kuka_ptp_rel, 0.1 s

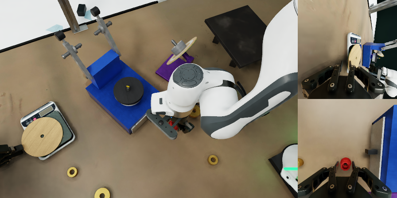R joints 12 22 29 -141 -26 158 -46, 328 -191 21, 0 0 -100, 94 34 0, 53. L joints 24 29 -22 -137 -82 134 69, 475 369 34, 16 -82 -55, 11 -54 84, 28. Camera 136 4 788, 39 -18 -90, -42 -91 0

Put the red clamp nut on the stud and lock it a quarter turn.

R: PTP_REL {A1 -0.25, A2 -0.17, A3 0.32, A4 -0.12, A5 0.35, A6 -0.05, A7 -0.27}
R: GRIP(12.1)
L: GRIP(27.5)
